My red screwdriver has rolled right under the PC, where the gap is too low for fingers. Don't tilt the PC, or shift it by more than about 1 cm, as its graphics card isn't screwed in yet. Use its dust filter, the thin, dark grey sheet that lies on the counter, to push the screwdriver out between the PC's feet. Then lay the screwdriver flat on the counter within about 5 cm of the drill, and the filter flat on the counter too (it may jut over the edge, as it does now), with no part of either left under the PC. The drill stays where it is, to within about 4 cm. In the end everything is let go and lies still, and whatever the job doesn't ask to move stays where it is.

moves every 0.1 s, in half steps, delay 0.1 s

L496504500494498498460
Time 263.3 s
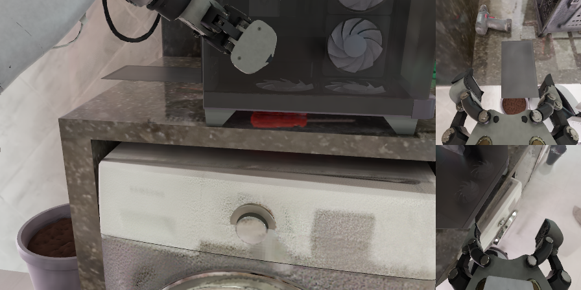C521 R513529401576559528534501406121e423539338 L454521562581556484480500402121e346531538

L490508503486494497460
L480518507473488493460e456494475
L472526510463482491460e442492468
L460540514457480493460
L459538511454478492473
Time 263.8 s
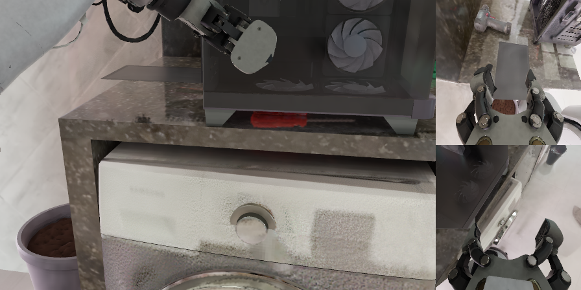C521 R513529401576559528534501406121e423539338 L450525562586547480489480403055e340531533

L460538514451476488488e462508441
L461536512451478488500e461502443
L456542512452478491500
L460536514453476489500
L460538514451476488500
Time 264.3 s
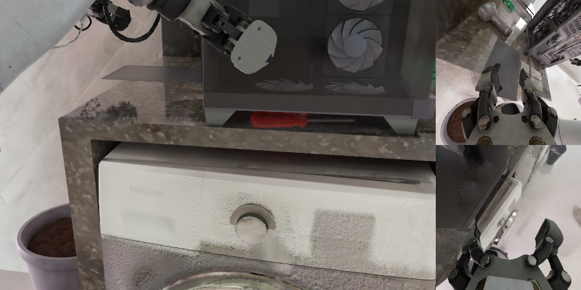C521 R513529401576559528534501406121e423539338 L440533565594528481502440420036e333534518

L461538512451478488500
L461538512451478488500
L461536512451478488500
L461538512451478488500e491500453
L461538512451478488500
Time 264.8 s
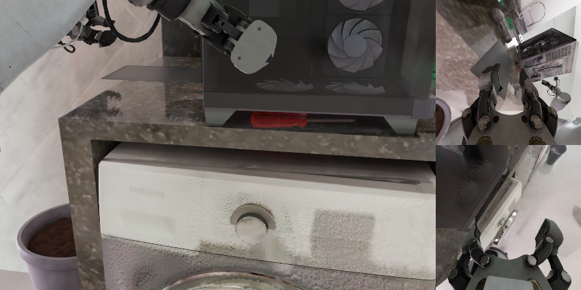C521 R513529401576559528534501406121e423539338 L430542568599511492506411455036e331537503

L461544510452478491500
L461544510453478489500
L466554508461482490500
L473564508468486493500
L488554504482492497500
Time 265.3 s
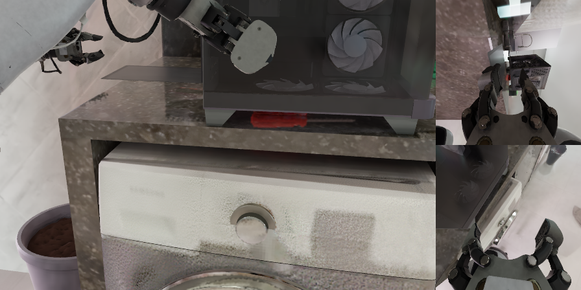C521 R513529401576559528534501406121e423539338 L421553570600501507501400494036e331537493

L497542501494498500500
L500520500
L500506500
hold
hold
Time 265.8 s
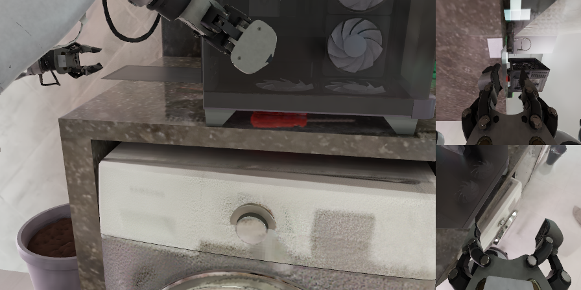C521 R513529401576559528534501406121e423539338 L420560571600501510501400500036e333539493

L511510500
L522518498
L534524497
L541524495
L544516494
L544508494
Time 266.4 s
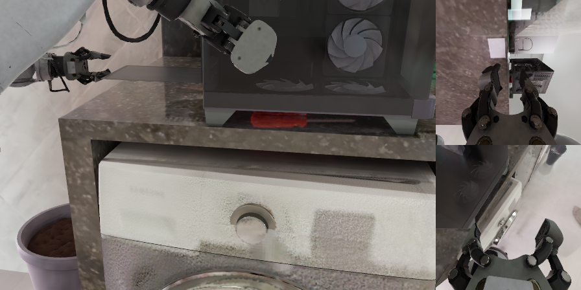C521 R513529401576559528534501406121e423539338 L427565570600501510501400500036e337541494

L542502493
L541498491
L534498492
L526498494
L514498497
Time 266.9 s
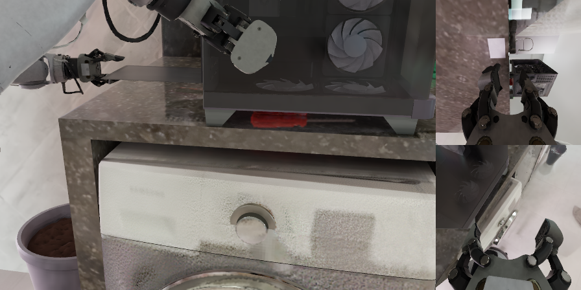C521 R513529401576559528534501406121e423539338 L436565568600501509501400500036e340543494

L505498498
hold
hold
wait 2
L502500501500500500465
L502500501500500500465
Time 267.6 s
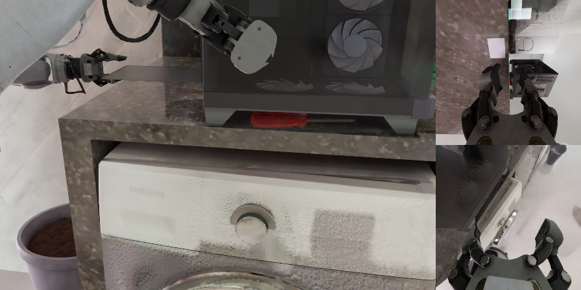C521 R513529401576559528534501406121e423539338 L438565568600501509501400500022e341543494

L500500500500500500479
hold
hold
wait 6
R500500500500500500460 L496484500500506500499
R500500500500500500460 L491468501500510500499
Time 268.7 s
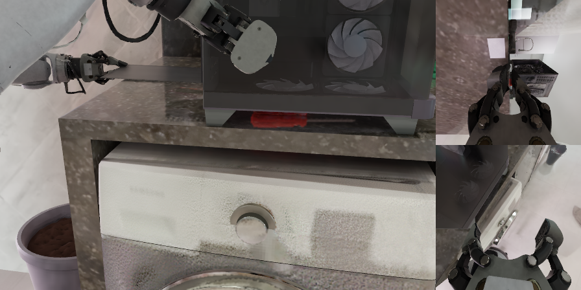C521 R513529401576559528534501406108e422538337 L437564567600501508501400501002e340543496

R494502504507500503460e498482473 L487444501503518499499
R486502507513498505460e491478468 L484432496501526498499
R474506506521498511460 L491440475503538499499
R464508513536498517472 L499454450502546501499
R458510517545498521488e445524508 L508474434501548503499
